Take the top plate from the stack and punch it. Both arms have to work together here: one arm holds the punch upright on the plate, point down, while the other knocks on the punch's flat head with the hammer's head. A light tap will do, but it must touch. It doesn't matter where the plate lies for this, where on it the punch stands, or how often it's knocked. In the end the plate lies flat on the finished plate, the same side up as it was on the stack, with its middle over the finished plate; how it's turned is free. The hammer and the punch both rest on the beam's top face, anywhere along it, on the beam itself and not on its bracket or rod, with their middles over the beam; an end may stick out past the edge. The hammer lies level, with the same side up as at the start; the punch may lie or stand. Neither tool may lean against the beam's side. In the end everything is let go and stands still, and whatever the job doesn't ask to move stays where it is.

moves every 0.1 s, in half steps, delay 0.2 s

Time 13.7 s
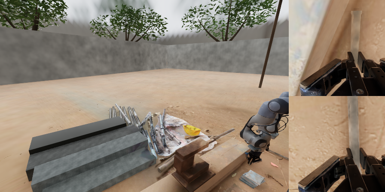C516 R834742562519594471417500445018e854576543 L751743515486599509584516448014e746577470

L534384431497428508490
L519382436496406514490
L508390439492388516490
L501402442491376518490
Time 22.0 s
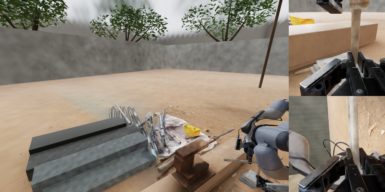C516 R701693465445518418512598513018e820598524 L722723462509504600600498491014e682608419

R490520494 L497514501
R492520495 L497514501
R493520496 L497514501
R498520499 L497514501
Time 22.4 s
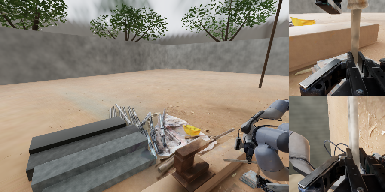C516 R700693464445517418511599513018e820598523 L722723463508503600600499492014e682609417

R502520501 L499514502
R505518503 L499514502
R505518503 L499514502
R505516503 L499514502
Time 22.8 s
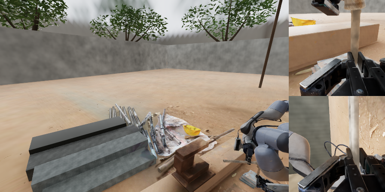C516 R699693464445516418510599513018e819600523 L722723463508503600600499492014e682609417

R505516503 L499514502
R507516504 L499514502
R507516504 L499514502
R507516504 L499514502
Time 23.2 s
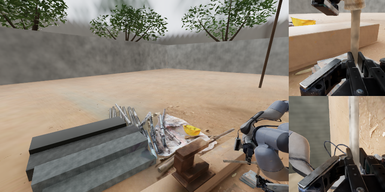C516 R699693463446516418509599513018e819600523 L722723463508503600600499492014e682609417

R507516504 L499514502
R507516504 L499514502
R507514504 L499514502
R507514504 L499514502
R507490504 L499510502
R507464504 L499506502
R523434486 L499506502
R538404470506500499490 L499506502
R575402509528490501490 L509470486498518511490
R607404551547480504490 L517436473497534519490
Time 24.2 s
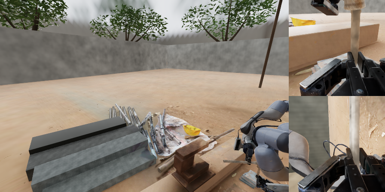C516 R699693463446519418508598517018e820597523 L722723463508503600600499492014e682608418

R620424606571470507490 L521410466496566540490
R622444648586468509490 L519386462495592556490
R617458663596464513490 L503376481500608568490
R610468659601460516490 L491376499503616578490
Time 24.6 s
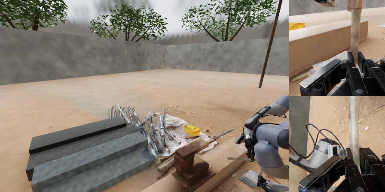C516 R712692475458546422497586551018e827585520 L725719458530507595594513470014e688599422

R604474646602454519490 L486394515508618581490
R601480637600452521490 L484414518510616582490
R594482632589454520490 L483436520515614581490
R592484636583456519490 L479452515518614580490
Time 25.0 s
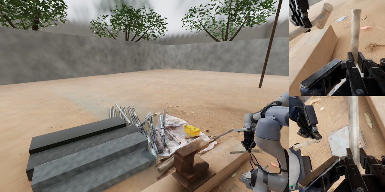C516 R726698503469580449471543585018e837574516 L720707460571527565551545427014e705577431

R567488630561466515490 L474464512522612578490
R545490623546476513490 L469470509525612577490
R514486601525490509490 L464472508528610576490
R488484582512500507490 L461470509530610576490
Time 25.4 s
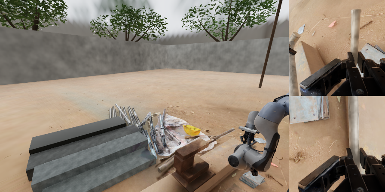C516 R737704525472593476446506584018e840571514 L716704466580555525482561423014e722565435

R471484562501506506490 L459466509533610575490
R458482552499510506490 L459466509533610575490
R460486534497510505490 L459464509536610575490
R468488520497510505490 L458464511539610574490
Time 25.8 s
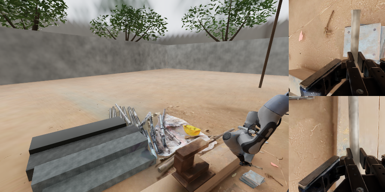C516 R738709536472594481443500582018e838573516 L708704472559581496425552461014e735560433

R476488508495510504490 L452462517540610572490
R482488503495512504490 L447462524541610573490
R483484501496512507490 L431468546533586556490
R483480501496512507490 L419472569524564541490
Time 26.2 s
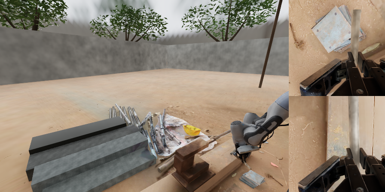C516 R736715538473594481442500582018e834577519 L699703479520598492404521519014e746556428

R482476498496512507490 L411486586513538525490
R482474498493512507490 L405502599503522514490
R482478498494512506490 L412516596497512508490
R482484498494512506490 L419528591495506504490
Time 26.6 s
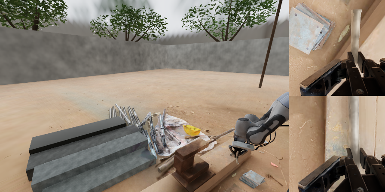C516 R736717539473594481442499582018e833579520 L688701492502600502410501544014e745556430

R482486498494512506490 L433528576495504504490
R482488498494512506490 L443522561
R482490498494512506490 L459518538
R482492498494512506490 L471516520
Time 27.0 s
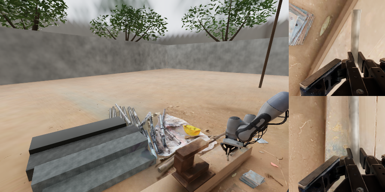C516 R736717539473594481442499582018e833579520 L680706503501600501412501547014e739560439

R482492498494512506490 L480518506
R482492498494512506490 L484518499
R482492498494512506518 L487516499
R482492498494512506518 L487516499
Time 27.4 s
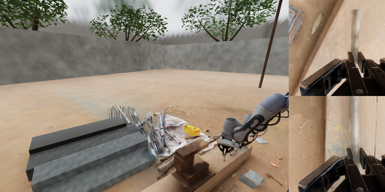C516 R736717539473594481442499582018e833579520 L678711505501600500412501547014e734563445

R482488498494512506518 L488512500
R488484497494512506512 L487510501
R500442496493512503500 L486506500
R512402496493510503500 L486502500
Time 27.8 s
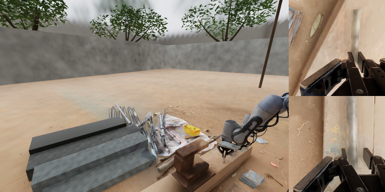C516 R734718539471594482443498582036e833579520 L678716505501600500412501547014e732565448

R530380445481484507500 L486498500
R550372394469458511500 L486496500
R565398363463438524500 L486494500
R561430392471452520500 L486494500
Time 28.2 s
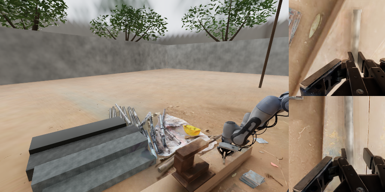C516 R733708535469592475436499576036e836576520 L678718505500600500412501547014e731566449

R563464393470448529500 L486494500
R555484393474448538500 L486494500
R544486412477462533500 L486494500
R539488411478462543500 L487494501
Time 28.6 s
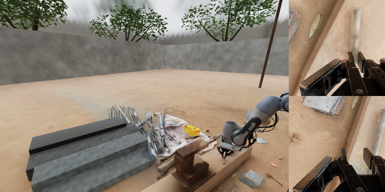C516 R738702519466582453415495552036e843571522 L678718505500600500412500547014e731566449

R535486406481464552500 L488494500500498500522
R532486400482466562500 L494494499500498500522
R530488422486476548500 L497494498498500499522
R531488425494482551500 L502492497498500499514
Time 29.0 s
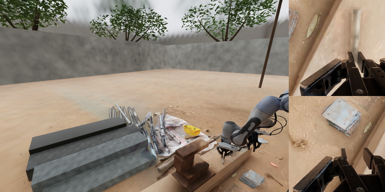C516 R742702507458568440410474534036e845572526 L676718505500600500412500547022e731567449

R525484426498488553500 L505490496
R522482436498492544500 L506490494
R526484432505494545500 L507458493
R524484428510498551500 L508426491498498499500
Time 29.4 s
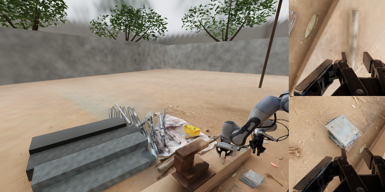C516 R744704497447556436417449523036e845573530 L676717506499600501411499547036e731566448

R526484422519502557500 L516394479515468498500
R526486436515502540500 L517406477516468501500
R527490434521504542500 L529400461528446501500
R520498430532508544500 L546406439535432501500
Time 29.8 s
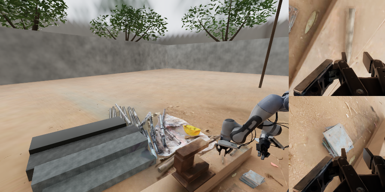C516 R746704486435547440434427515036e845574530 L674708507499600505408497539036e735563444

R515508420541512547500 L557406425541418502500
R518510431533510535500 L555430431529440502500
R507540436540510530500 L547452447518464502500
R492564448547514530500 L535470470509482501500
